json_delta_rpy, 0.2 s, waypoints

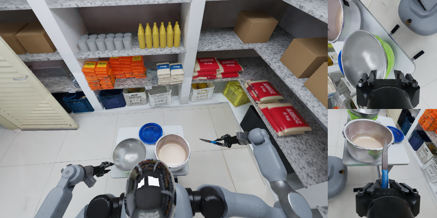R 385 -423 210, 29 60 -75, 96 -19 23, 20. L 266 319 175, 38 -37 -85, -61 59 -53, 48. Camera -75 -36 1205, 63 -2 -78, -6 -100 -2

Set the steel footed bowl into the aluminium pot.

{"right": {"position": {"x": -0.1, "y": 0.1, "z": 0.1}, "grip": 0.00}, "left": {"position": {"x": 0.3, "y": -1.7, "z": 0.1}, "rotation": {"roll": -0.1, "pitch": -0.1, "yaw": -0.2}}}
